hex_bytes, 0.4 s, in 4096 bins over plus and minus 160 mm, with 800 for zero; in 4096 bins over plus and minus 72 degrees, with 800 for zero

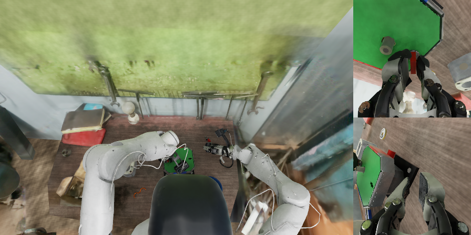R 193 1129 431, -83 44 34, 56 67 48, 14. L -26 1089 343, 1 100 0, -76 1 -65, 8. Camera 1211, 2 87 49, 100 -2 0

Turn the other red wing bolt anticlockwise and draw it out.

7906AA815919797947E337FA80780280580A4ABFFF
